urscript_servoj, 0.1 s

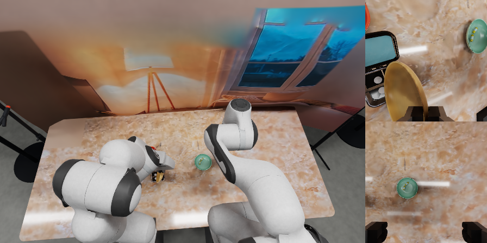R joints 1 -37 -1 -159 0 120 44, 329 -221 315, -2 1 -100, 2 -100 -1, 78. L joints -14 -4 -6 -167 -55 147 87, 272 96 114, -18 -40 -90, -13 -90 43, 5. Camera -99 -12 1235, 51 -1 -86, -5 -100 -2
servoj([0.0142, -0.6526, -0.0180, -2.7678, 0.0036, 2.0946, 0.7697]) # right
rq_move(0) # right
servoj([-0.2400, -0.0732, -0.0989, -2.9103, -0.9662, 2.5697, 1.5122]) # left
rq_move(240) # left

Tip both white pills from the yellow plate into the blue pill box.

servoj([-0.2134, -0.0681, -0.0650, -2.9022, -0.9873, 2.5165, 1.5882]) # left
rq_move(255) # left
